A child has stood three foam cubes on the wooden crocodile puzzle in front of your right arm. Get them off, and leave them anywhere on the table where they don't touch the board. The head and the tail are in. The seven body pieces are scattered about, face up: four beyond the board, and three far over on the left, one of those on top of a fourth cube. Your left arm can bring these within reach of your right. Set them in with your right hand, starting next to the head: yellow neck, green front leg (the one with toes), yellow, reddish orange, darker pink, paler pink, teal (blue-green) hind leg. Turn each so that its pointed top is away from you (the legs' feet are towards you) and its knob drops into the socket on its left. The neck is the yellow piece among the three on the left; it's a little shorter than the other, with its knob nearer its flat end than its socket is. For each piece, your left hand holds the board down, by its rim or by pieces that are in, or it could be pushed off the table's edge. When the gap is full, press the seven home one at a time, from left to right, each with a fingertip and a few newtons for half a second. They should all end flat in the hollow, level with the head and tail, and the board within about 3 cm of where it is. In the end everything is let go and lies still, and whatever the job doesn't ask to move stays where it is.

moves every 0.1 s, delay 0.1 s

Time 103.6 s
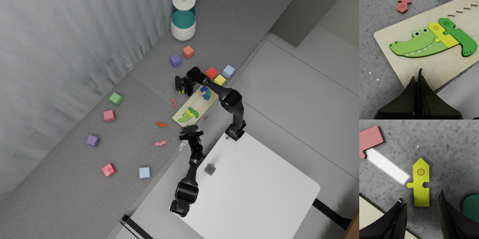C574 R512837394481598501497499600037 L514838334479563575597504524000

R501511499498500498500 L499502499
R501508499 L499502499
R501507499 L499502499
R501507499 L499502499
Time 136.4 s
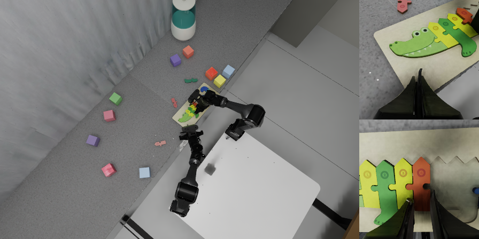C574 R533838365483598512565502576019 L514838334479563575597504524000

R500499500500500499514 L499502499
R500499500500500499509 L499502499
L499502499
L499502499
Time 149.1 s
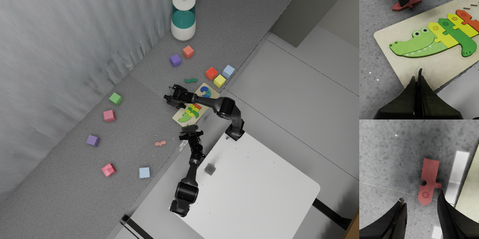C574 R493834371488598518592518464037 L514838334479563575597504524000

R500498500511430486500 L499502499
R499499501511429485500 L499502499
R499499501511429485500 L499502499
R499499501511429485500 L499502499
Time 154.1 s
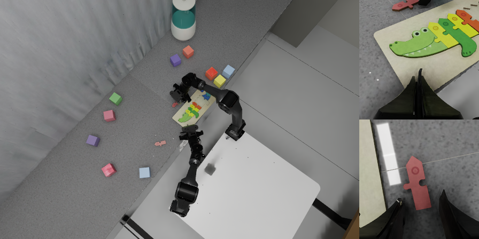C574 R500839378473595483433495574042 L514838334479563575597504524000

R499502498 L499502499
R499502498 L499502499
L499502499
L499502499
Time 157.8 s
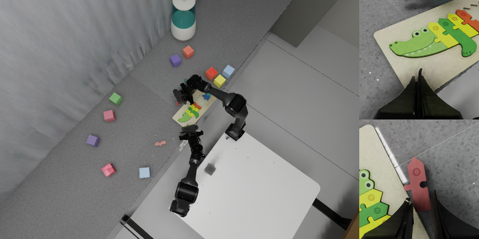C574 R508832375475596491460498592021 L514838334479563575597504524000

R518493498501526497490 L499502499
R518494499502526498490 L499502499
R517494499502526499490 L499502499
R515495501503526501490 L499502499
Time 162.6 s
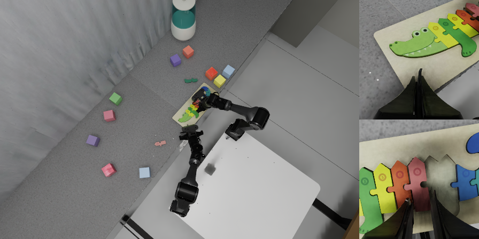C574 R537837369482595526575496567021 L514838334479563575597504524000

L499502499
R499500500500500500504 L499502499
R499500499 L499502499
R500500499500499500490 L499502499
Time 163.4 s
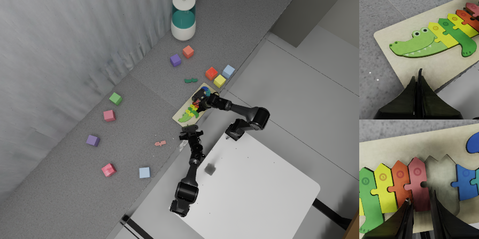C574 R537837369482595526575496567021 L514838334479563575597504524000

L499502499
R500500500500500500504 L499502499
L499502499
R500500500500500500490 L499502499
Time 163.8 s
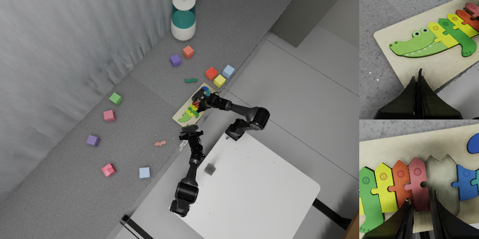C574 R537837369482595526574496567021 L514838334479563575597504524000

R500501500 L499502499
R500501499500499500504 L499502499
R501502499 L499502499
R501502499500499500490 L499502499
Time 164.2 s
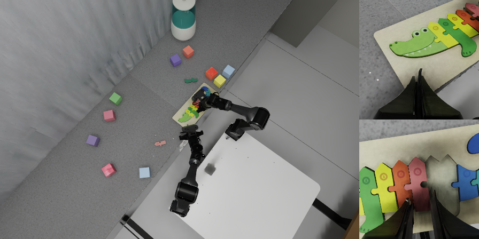C574 R537837369482595526574496567021 L514838334479563575597504524000

L499502499
R500501500500500500504 L499502499
R500502500 L500502499
R500502500 L499502499
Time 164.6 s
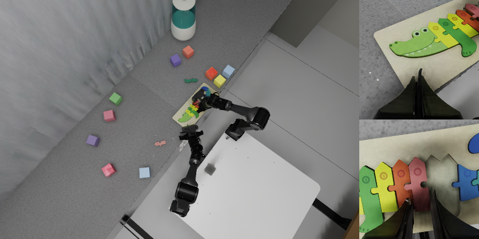C574 R537837369481595526573496568021 L514838334479563575597504524000

R500503500499500500490 L499502499
R499502500 L499502499
R499502500500500500504 L499502499
L499502499
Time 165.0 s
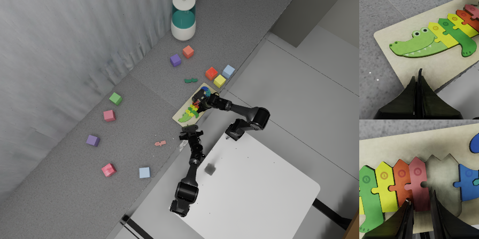C574 R537837369481595526573497568021 L514838334479563575597504524000

L499502499
L499502499
R500501501500500499490 L499502499
L499502499
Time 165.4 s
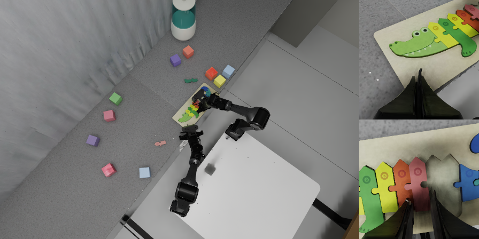C574 R537837369480595526574497568021 L514838334479563575597504524000

R500501501500500499504 L499502499
L499502499
R500501501500500499514 L499502499
R500501501500500499508
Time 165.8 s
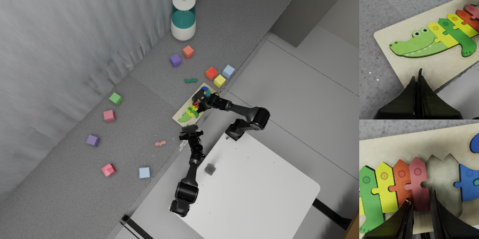C574 R537837369481595526574497568022 L514838334479563575597504524000

R500501500 L499502499
L499502499
L499502499
L499502499
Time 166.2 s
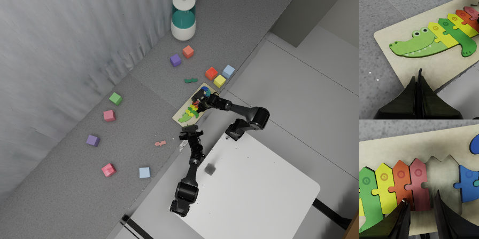C574 R537837369481595526574496567029 L514838334479563575597504524000

L499502499
L499502499
L499502499
L499502499
L499502499
L499502499
L499502499
L499502499
L499502499
R499493499500499500500 L499502499
R496485498500498500500 L499502499
R482482495499493499500 L499502499
R468480492499488499500 L499502499
R464482491499488500500 L499502499
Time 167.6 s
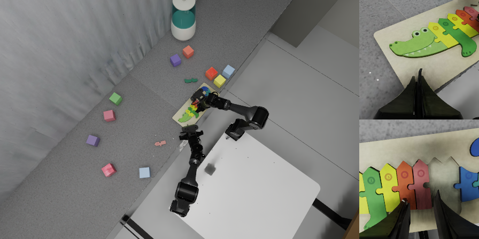C574 R533834368483596524570494571029 L514838334479563575597504524000

R462484489499487501500 L499502499
R460485488498487501500 L499502499
R457484488498486501500 L499502499
R469486490499490501500 L499502499
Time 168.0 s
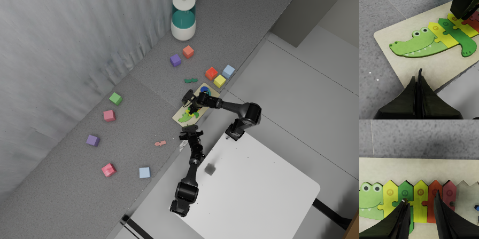C574 R522832366482596520560494580029 L514838334479563575597504524000

R469485489499490502509 L499502499
R465484488499489502509 L499502499
R458483486498487502506 L499502499
R470484489498490503500 L499502499
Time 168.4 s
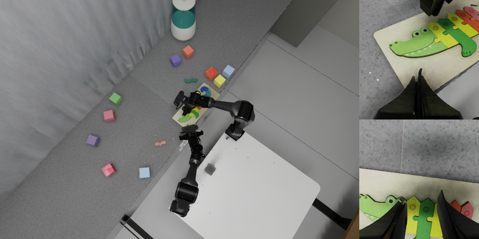C574 R511831363483597517550494586037 L514838334479563575597504524000

R470484487499490504500 L499502499
R467482486499490504500 L499502499
R459480483499488505500 L499502499
R470481486499491505500 L499502499
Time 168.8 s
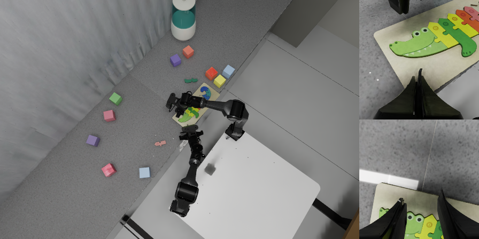C574 R498831360482597513538495592038 L514838334479563575597504524000

R472481482499491506500 L499502499
R471480478499490508500 L499502499
R465478473499488509500 L499502499
R466478465498486509500 L499502499
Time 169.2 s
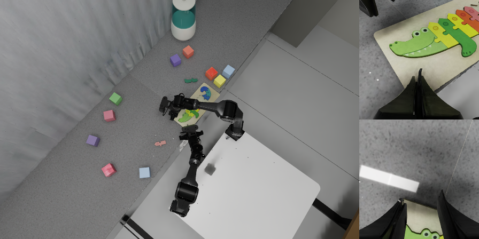C574 R488831355479597511529496596038 L514838334479563575597504524000

R469477461498486509500 L499502499
R473477458498486508500 L499502499
R482476470498491508500 L499502499
R486476469498491508500 L499502499
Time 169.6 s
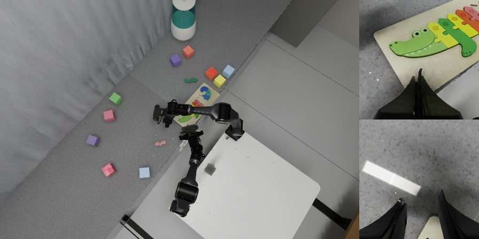C574 R480832345476597507516497599038 L514838334479563575597504524000

R488477464498490507500 L499502499
R487477456497487507500 L499502499
R490476465497490507500 L499502499
R495476464497490507500 L499502499
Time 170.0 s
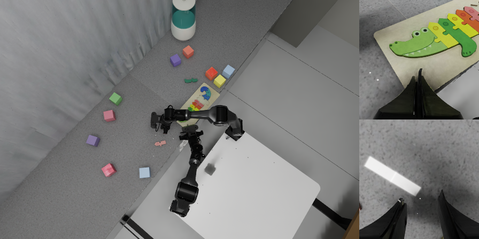C574 R476834333476597503503498600038 L514838334479563575597504524000

R499477462497489506500 L499502499
R500478458497488506500 L499502499
R500478465497490506500 L499502499
R501478469497492505500
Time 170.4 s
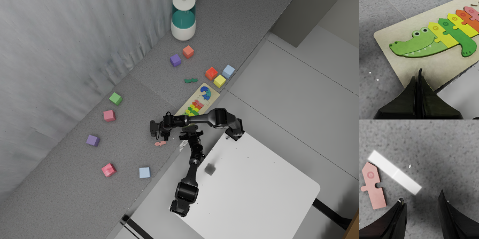C574 R476834324476597500494498600038 L514838334479563575597504524000

R502479474497493505500 L499502499
R503479476497493505500
R503478478496494505500 L499502499
R503478481496495505500 L499502499
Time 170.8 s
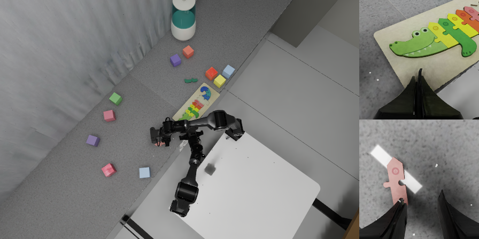C574 R477836317478597498486499599038 L514838334479563575597504524000

R503478484496496505500 L499502499
R503478485497496505500 L499502499
R503479485497496505500 L499502499
R503479486497496505500 L499502499
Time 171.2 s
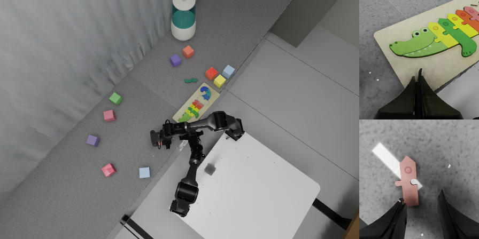C574 R477836312478598497482499598038 L514838334479563575597504524000

R503479486496496505500 L499502499
R502478489496497505500 L499502499
R501477491496498505500 L499502499
R501477493496499505500 L499502499
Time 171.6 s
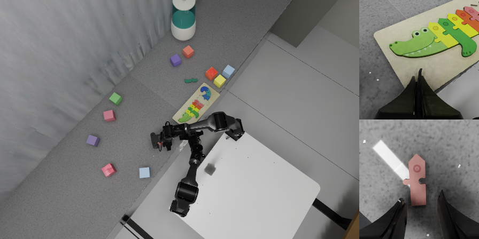C574 R478837311479598496479499598038 L514838334479563575597504524000

R501476494496499506500 L499502499
R501475494496499506500 L499502499
R501475494496499506500 L499502499
R500476495497500506500 L499502499
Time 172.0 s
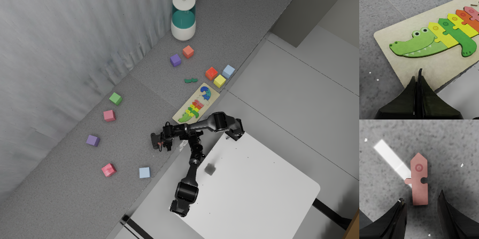C574 R478836310479598495479501598038 L514838334479563575597504524000

R499482497498500505500 L499502499
R499490499 L499502499
R499497499 L499502499
L499502499
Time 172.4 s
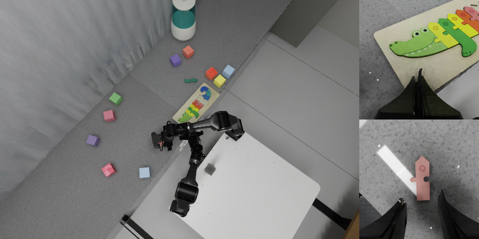C574 R478831309475597493479501598038 L514838334479563575597504524000

L499502499
L499502499
L499502499
L499502499
L499502499
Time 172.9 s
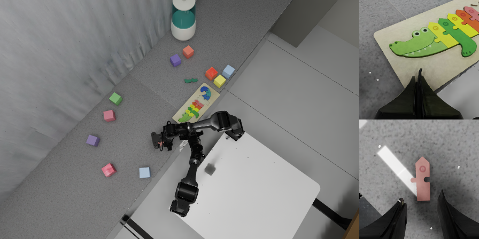C574 R478832309475596493479501598038 L514838334479563575597504524000

R499507500501500498500 L499502499
R498513501501500497500 L499502499
R498516501501500496500 L499502499
R497517501501500496500 L499502499
R497514501501500497500 L499502499
R497511501 L499502499
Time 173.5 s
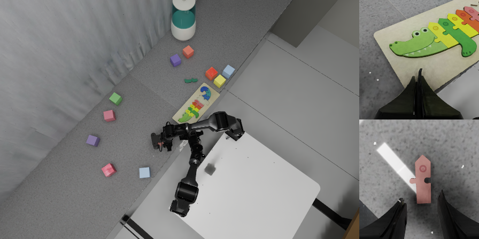C574 R478835309478597494479501598038 L514838334479563575597504524000

R497510501501500498500 L499502499
R497511501 L499502499
R498512501501500497500 L499502499
R498509501 L499502499
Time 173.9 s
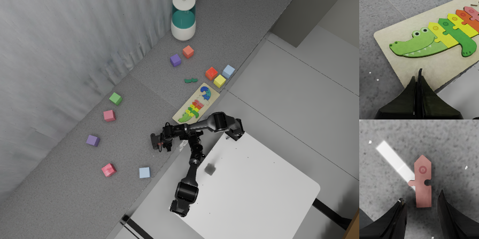C574 R478838309479598494479502598038 L514838334479563575597504524000

R498506501 L499502499
R498503500 L499502499
R499502501 L499502499
R499502501 L499502499
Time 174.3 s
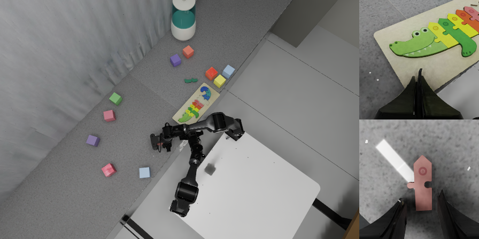C574 R477840309480598494479502598038 L514838334479563575597504524000

R499502501 L499502499
R499502501 L499502499
R501502501 L499502499
R502502501 L499502499
R502502501 L499502499
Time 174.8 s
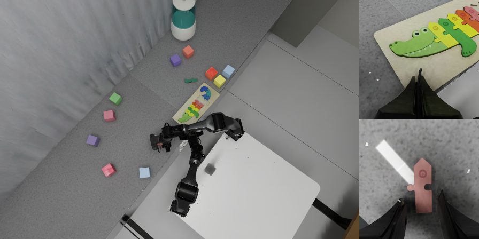C574 R477840309480598494479502598038 L514838334479563575597504524000

R502502501 L499502499
R502502501 L499502499
R502501501 L499502499
R502501501 L499502499
R502501501 L499502499
R501501501 L499502499
L499502499
L499502499
R501502500 L499502499
R500502500 L499502499
R500502500500500500476 L499502499
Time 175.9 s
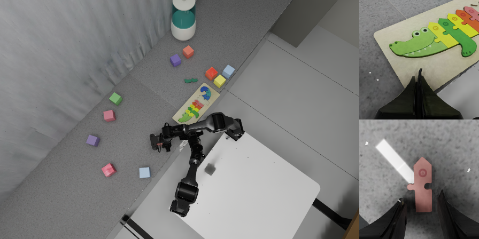C574 R477840309481598494479502598038 L514838334479563575597504524000

R500502500500500500476 L499502499
R500502499499500500487 L499502499
R501502499499500500495 L499502499
R501502499499500500495 L499502499
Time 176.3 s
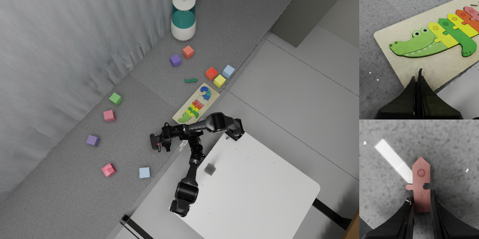C574 R477840309480598495478501598020 L514838334479563575597504524000

R501501499499500500495 L499502499
R501496499499500501505 L499502499
R501491499 L499502499
R500485505499501503500 L499502499
R499478509499503504500 L499502499
R496474523499506506500 L499502499
R493471534498510507500 L499502499
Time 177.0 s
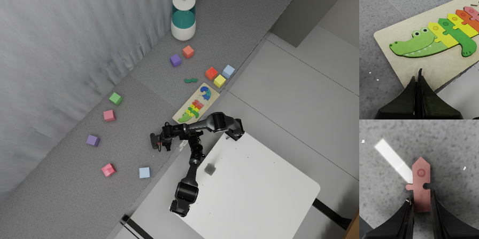C574 R477839311480598495479501598020 L514838334479563575597504524000

R491472540498511507500 L499502499
R493476543499512506500 L499502499
R495478544499512506500 L499502499
R496478545499512506500 L499502499
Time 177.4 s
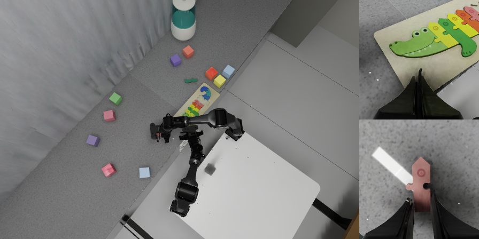C574 R476835324477597497491501600020 L514838334479563575597504524000

R497481532500509505500 L499502499
R502483532500509504500 L499502499
R507484533500509503500 L499502499
R511484540500511503500 L499502499
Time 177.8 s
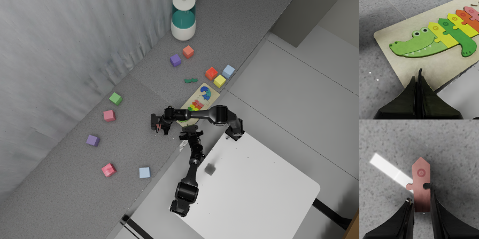C574 R477832336475597500502501600020 L514838334479563575597504524000

R508485532500509504500 L499502499
R513486529500509503500 L499502499
R518486529500510502500 L499502499
R522486535500511502500 L499502499
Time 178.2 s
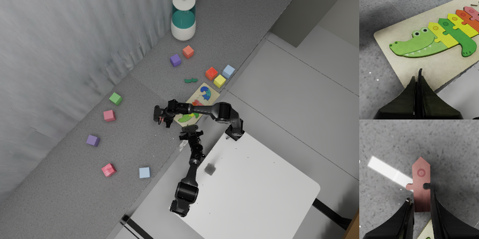C574 R482832345477597501511501599020 L514838334479563575597504524000

R515487527500509503500 L499502499
R520489523500509502500 L499502499
R526491520500509501500 L499502499
R532492523500511500500 L499502499
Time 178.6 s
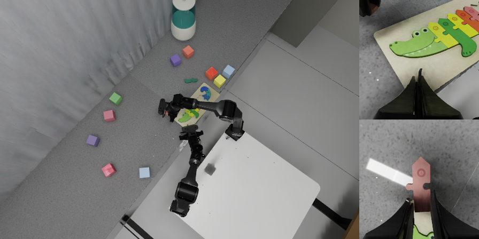C574 R490830353479598503520501598020 L514838334479563575597504524000

R522492518500509501500 L499502499
R524493516500509501500 L499502499
R529495516500510500500
R536496518500512499500 L499502499
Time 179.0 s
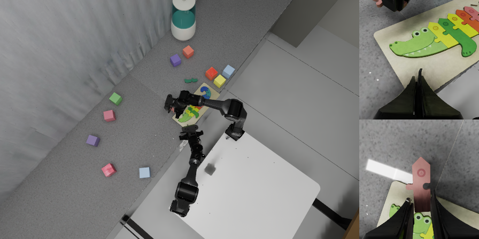C574 R502830359482598504531502595020 L514838334479563575597504524000

R526496515501510500500 L499502499
R527497515501510501500 L499502499
R530499516501511501500 L499502499
R536501519501512500500 L499502499
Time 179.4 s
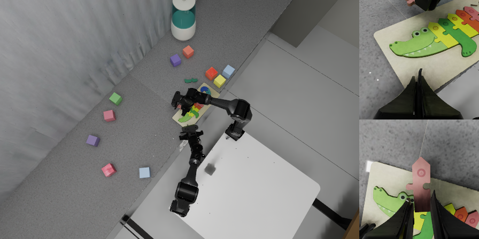C574 R511830361484599505540502592020 L514838334479563575597504524000

R525500516502510501500 L499502499
R526502517502510501500 L499502499
R529504519502511502500 L499502499
R533505521502512502500 L499502499
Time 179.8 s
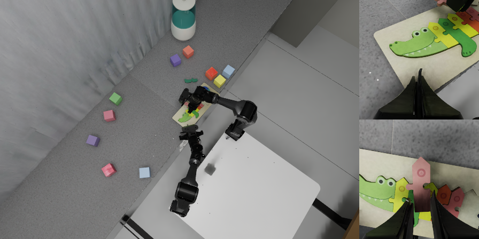C574 R524831366484599507551502586020 L514838334479563575597504524000

R526504517502510501500 L499502499
R520506515502508501500 L499502499
R516508514502506501500 L499502499
R515509514502506501500 L499502499
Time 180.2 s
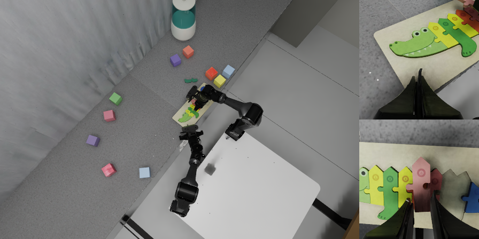C574 R532832369484598509559502581020 L514838334479563575597504524000

R512508513502505501500 L499502499
R509507511502504501500 L499502499
R506506511501503500500 L499502499
R505505510501503500500 L499502499
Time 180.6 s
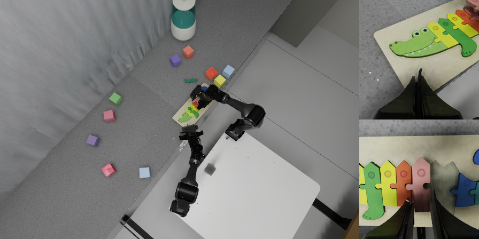C574 R537834371484598510564502577020 L514838334479563575597504524000

R504504510 L499502499
R505505509501502500500 L499502499
R505505509501502500500 L499502499
R502504507 L499502499
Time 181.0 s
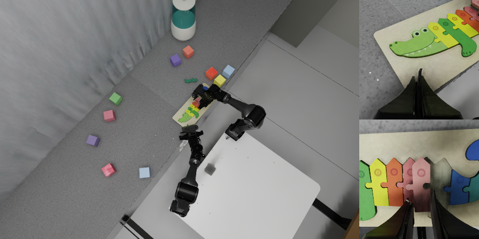C574 R540836372485598511566502575020 L514838334479563575597504524000

R499502506 L499502499
R498501506 L499502499
R497501506 L499502499
R497502506 L499502499
R497502506 L499502499
R498501505
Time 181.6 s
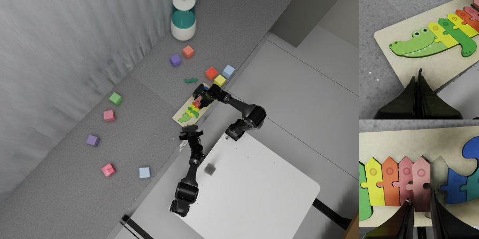C574 R540836373484598511566502575020 L514838334479563575597504524000

R498502504 L499502499
R498501503
R499500502 L499502499
L499502499
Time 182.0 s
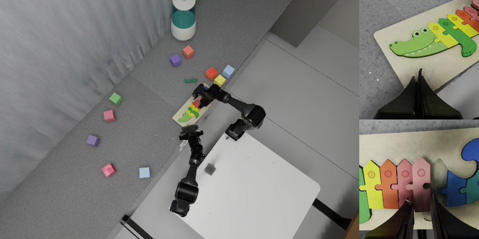C574 R540836373485598511566502575020 L514838334479563575597504524000

L499502499
L499502499
R501500500 L499502499
R502501499 L499502499
R502501499 L499502499
R502501499 L499502499
R502501499 L499502499
R502501499 L499502499
R502501498 L499502499
R502501498 L499502499
R502501499 L499502499
L499502499
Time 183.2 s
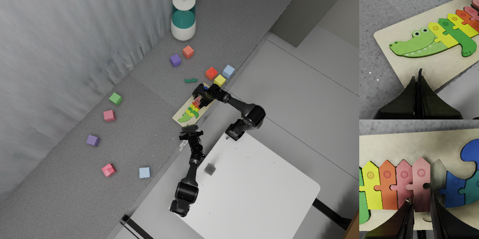C574 R540837373485598511566502575020 L514838334479563575597504524000

L499502499
L499502499
L499502499
L499502499
L499502499
R500500499 L499502499
L499502499
L499502499
L499502499
L499502499
L499502499
L499502499
L499502499
L499502499
L499502499
R500501499 L499502499
R500502499 L499502499
R500502499 L499502499
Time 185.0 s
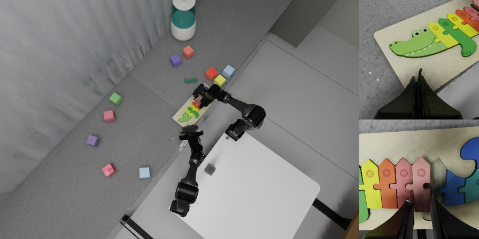C574 R541837373485598511566502575020 L514838334479563575597504524000

L499502499
L499502499
R500501500 L499502499
L499502499
R500502500 L499502499
